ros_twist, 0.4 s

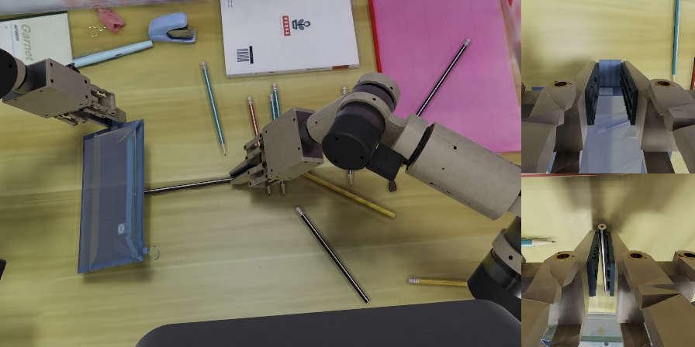R 416 35 24, 1 57 -82, -100 -5 -4, 6. L 508 230 83, 10 -40 -91, 0 -92 40, 17. Camera 99 27 901, 34 -3 -94, -8 -100 0

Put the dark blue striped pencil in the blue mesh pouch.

right_twist: {linear: {x: 0.000, y: 0.001, z: 0.054}, angular: {x: 0.00, y: 0.00, z: 0.01}}
right_gripper: {position: 0.000}
left_twist: {linear: {x: 0.000, y: 0.000, z: 0.000}, angular: {x: 0.00, y: 0.00, z: 0.00}}
left_gripper: {position: 0.000}
